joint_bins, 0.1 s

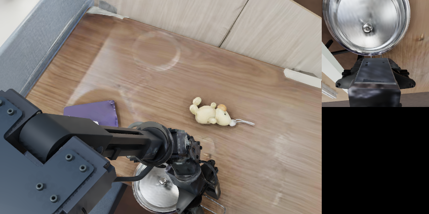R joints -13 5 55 -36 36 -62, 175 -118 30, -7 -39 -92, 98 -19 0, 39. Camera -4 -120 617, 46 21 -86, 41 -91 0

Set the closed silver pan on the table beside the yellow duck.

128 128 128 128 128 128 159
